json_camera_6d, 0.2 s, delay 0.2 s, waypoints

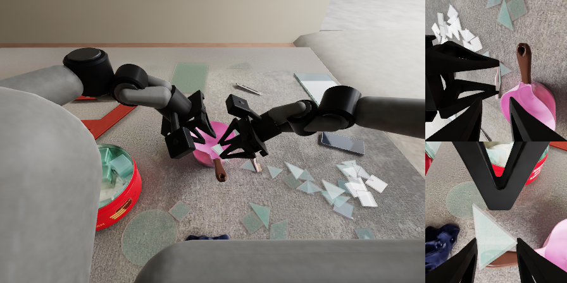R 27 18 505, -81 45 36, -9 -71 69, 38. L -12 -11 472, 57 53 63, -82 45 36, 27. Base. Camera 603, 0 -70 -72
{"right": {"position": [0.027, 0.018, 0.505], "rotation": [-0.574, -0.531, -0.623, -0.091, -0.715, 0.693], "gripper": 0.038}, "left": {"position": [-0.012, -0.011, 0.472], "rotation": [0.095, 0.714, -0.694, -0.817, 0.454, 0.356], "gripper": 0.027}, "base": [0.000, 0.000, 0.000]}

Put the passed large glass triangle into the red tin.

{"right": {"position": [0.028, 0.019, 0.505], "rotation": [-0.585, -0.520, -0.622, -0.092, -0.720, 0.688], "gripper": 0.033}, "left": {"position": [0.004, 0.008, 0.492], "rotation": [0.089, 0.710, -0.699, -0.813, 0.457, 0.360], "gripper": 0.027}, "base": [0.000, 0.000, -0.001]}
